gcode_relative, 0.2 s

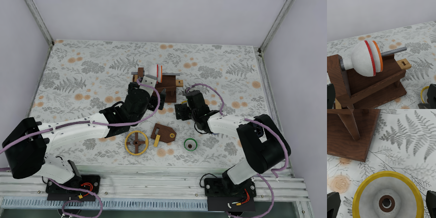R 342 -142 53, 67 19 -72, 27 -96 -1, 85. L 320 9 226, 89 -33 -32, -35 -94 0, 91. Camera -188 -18 956, 49 -2 -87, 1 -100 3

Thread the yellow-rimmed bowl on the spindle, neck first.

T1 G91 G1 X1.2 Y-2.0 Z-0.9
